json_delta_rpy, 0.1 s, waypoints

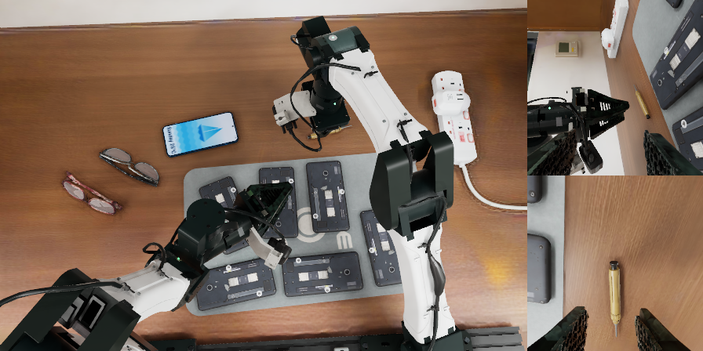R 447 -104 64, -1 0 -100, 97 23 -1, 32. L 272 -17 121, 53 -81 -26, -16 21 -96, 44. Camera 35 20 886, 34 0 -94, -3 -100 -1

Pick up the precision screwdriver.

{"right": {"position": {"x": -0.5, "y": 3.6, "z": -6.1}, "rotation": {"roll": -0.4, "pitch": 0.2, "yaw": 1.3}, "grip": 0.36}, "left": {"position": {"x": -5.1, "y": -5.6, "z": 15.2}, "rotation": {"roll": -1.6, "pitch": -2.3, "yaw": -1.5}, "grip": 0.51}}
